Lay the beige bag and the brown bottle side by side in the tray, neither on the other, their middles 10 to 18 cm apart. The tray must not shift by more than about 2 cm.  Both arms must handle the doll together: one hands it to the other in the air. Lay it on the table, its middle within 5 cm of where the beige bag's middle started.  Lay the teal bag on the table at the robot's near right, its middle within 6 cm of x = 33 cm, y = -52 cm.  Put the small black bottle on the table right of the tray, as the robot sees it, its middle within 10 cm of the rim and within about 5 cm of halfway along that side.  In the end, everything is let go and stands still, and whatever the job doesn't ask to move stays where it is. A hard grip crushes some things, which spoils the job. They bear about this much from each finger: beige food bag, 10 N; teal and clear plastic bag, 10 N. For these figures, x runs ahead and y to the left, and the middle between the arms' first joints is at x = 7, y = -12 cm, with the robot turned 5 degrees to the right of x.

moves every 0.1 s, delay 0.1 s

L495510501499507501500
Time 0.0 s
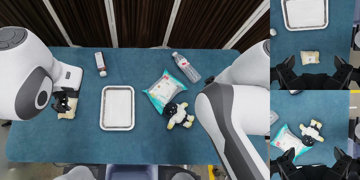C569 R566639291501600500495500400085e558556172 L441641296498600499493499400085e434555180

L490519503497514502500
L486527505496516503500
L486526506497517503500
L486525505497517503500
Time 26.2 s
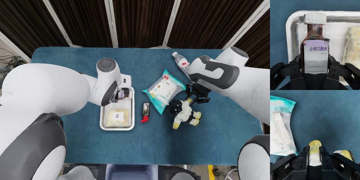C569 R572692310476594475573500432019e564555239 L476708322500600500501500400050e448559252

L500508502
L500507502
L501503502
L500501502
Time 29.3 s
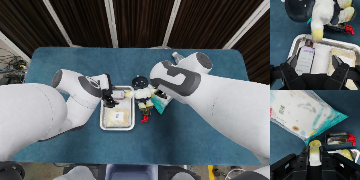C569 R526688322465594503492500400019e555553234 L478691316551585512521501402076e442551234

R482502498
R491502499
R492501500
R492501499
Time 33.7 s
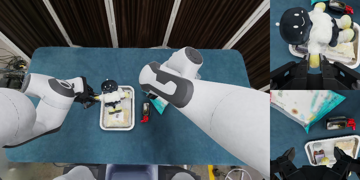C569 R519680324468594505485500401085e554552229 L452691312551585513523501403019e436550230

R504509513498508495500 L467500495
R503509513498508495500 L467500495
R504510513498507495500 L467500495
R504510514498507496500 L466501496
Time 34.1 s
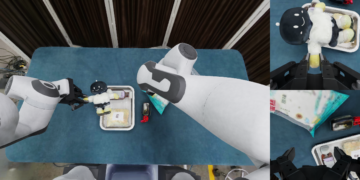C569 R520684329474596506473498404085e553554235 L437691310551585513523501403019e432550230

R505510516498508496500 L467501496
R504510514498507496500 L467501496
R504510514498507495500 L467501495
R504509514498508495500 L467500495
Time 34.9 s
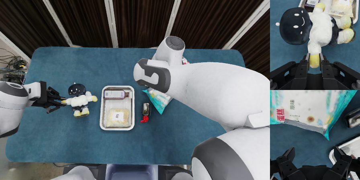C569 R522691341485599505451497413085e548560247 L409692307551585513523501403019e425552234

R505509514498507495500 L467505495
R505509514497507495500 L468507496
R504509514497507496500 L471514496
R504509514498507496500 L474518496
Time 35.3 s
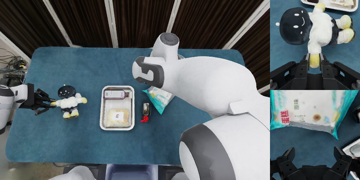C569 R523696348492600503441498419085e545564252 L394695305551585513523501403019e419554240

R504505508499504497500 L486513497
R503504506499504497500 L495513500
R503504507498505497500 L500514501
R504506509498504497500 L497520499
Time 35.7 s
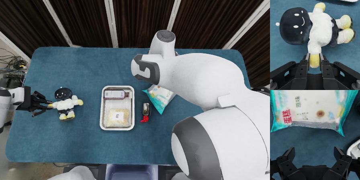C569 R524698352495600502435499424085e543567256 L390702304551585512522501403019e416558246

R503505506499502498500 L497515499
R503503504499502498500 L498508501
R504502503499503498500 L500507501
R503503504499502497500 L500509499
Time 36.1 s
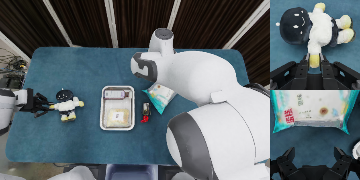C569 R524699354497600501432499427085e542569258 L389707304551585512522501403019e414560250

R503503504500502498500 L500509499
R502503503499502498500 L499506500
R503503504 L499507500
R503503504499502498500 L500508500
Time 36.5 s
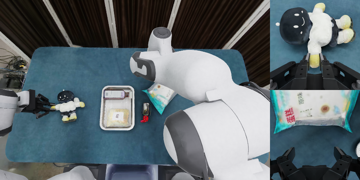C569 R524700356499600501430499428085e541571259 L389710304551585512522500403019e413562252

R503502502 L500505500
R502500500 L500503500
R502500499 L500503500
R503500500 L500503500
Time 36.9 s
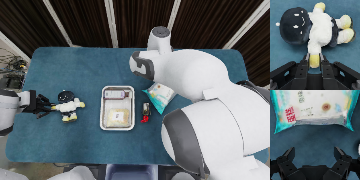C569 R524701356499600501429500430085e540571260 L389711304551585512522501403019e412562253

R503500499 L500503500
L500503500
L500503500
L500503500
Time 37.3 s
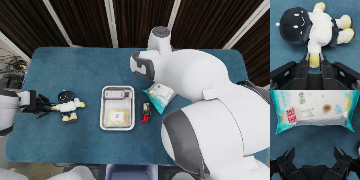C569 R525701356500600500429500430085e540571260 L389711304551585512522501403019e412562253

L500503500
L500503500
L500503500
L500503500
L500503500
L500503500
R498511499 L500502500500500500537
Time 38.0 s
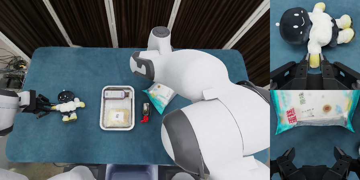C569 R525701356500600500429500430085e540572260 L389711304551585512522501403019e412562253

R496522497 L500502500500500500537
R497533497 L500502500500500500537
R500535498 L500501499500500500528
R507523494 L493489498500500500519
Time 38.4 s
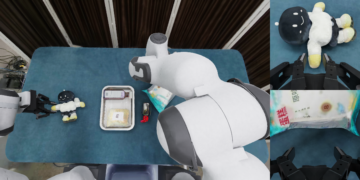C569 R525710354501600500429500430085e539575263 L389712304551585512522501403041e412562253

R511513490 L486478496500500500510
R512503488 L484466495
R510500488 L487464494
R509499489 L491468495
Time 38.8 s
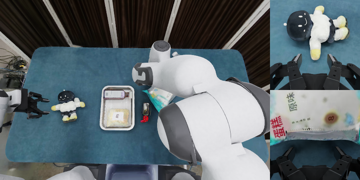C569 R529716350501600500429501430085e539576264 L384702303551585513523501403056e413559247

R511500487 L495468497
R513500486 L497466497
R514500485 L499464498
R517499481 L500467497
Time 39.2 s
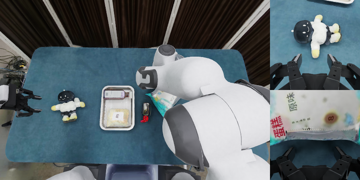C569 R534716345501600500429500430085e542573262 L381688303551585513522501403056e417554238

R521500477 L501470497
R524500474 L501483498
R524500475 L501495498
R523499476 L501503498
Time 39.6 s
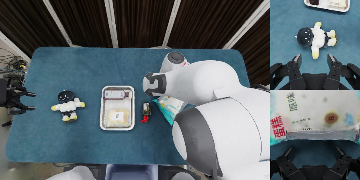C569 R543716336500600500429500430085e546568258 L381678303551585513522501403056e420552231

R523499475 L500502499
R523499475
R523500475
R523500476
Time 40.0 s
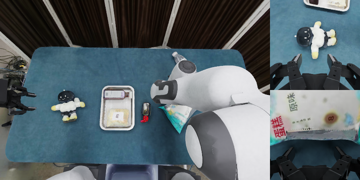C569 R554716324500600500429500430085e551564254 L381679302551585512522501403056e420552231

R524500476
R523499476
R523499475
R523499475
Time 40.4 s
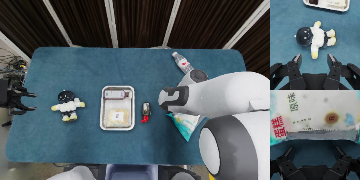C569 R563716315500600500429500430085e555561251 L381679302551585512522501403056e420552231

R523499476
R523499476
R523499476
R523500476
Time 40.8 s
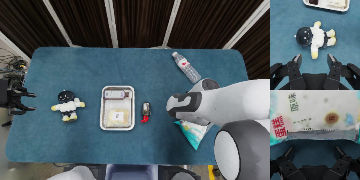C569 R574715303500600500429500430085e560559247 L382679302551585512522501403056e420552231

R523500476
R517500482
R512499487
R500491500
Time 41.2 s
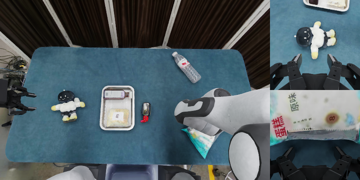C569 R581716296500600500429500430085e563557243 L382679302551585512522501403056e420552231

R493484508
R490472510
R492466507
R497468504
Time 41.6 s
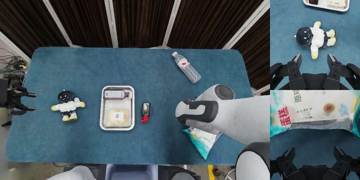C569 R579708298500600501429500429085e563554236 L382679302551585512522501403056e420552231

R498470502
R498473502
R498474502
R500478501
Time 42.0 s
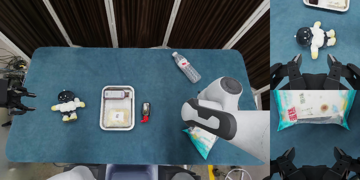C569 R577695300500600501429500430085e565550222 L382679302551585512522501403056e420552231

R501487500
R500490501
R499490502
R500489501
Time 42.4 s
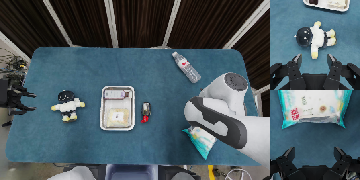C569 R577690300500600500429500430085e567549215 L382679302551585512522501403056e420552231

R500491500
R500493500
R499493501
R500492501
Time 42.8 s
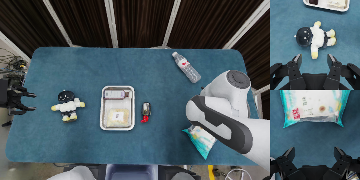C569 R577686300500600500429500430085e567549211 L382679302551585512522501403056e420552231

R501493501
R501496500
hold
hold
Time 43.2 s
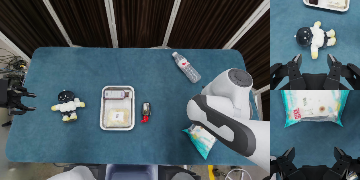C569 R577684300500600500429500430085e567549209 L382679302551585512522501403056e420552231

hold
hold
hold
hold
hold
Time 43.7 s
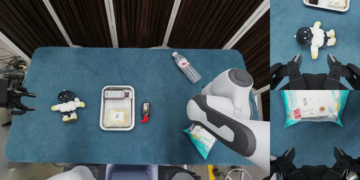C569 R577684300500600500429500430085e567549209 L382679302551585512522501403056e420552231

hold
hold
hold
hold
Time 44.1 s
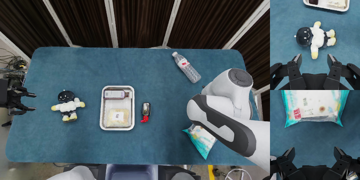C569 R577684300500600500429500430085e567549209 L382679302551585512522501403056e420552231

hold
hold
hold
hold
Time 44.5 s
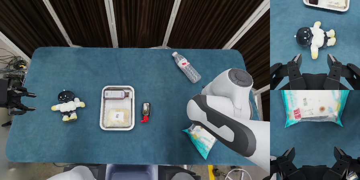C569 R577684300500600500429500430085e567549209 L382679302551585512522501403056e420552231

done
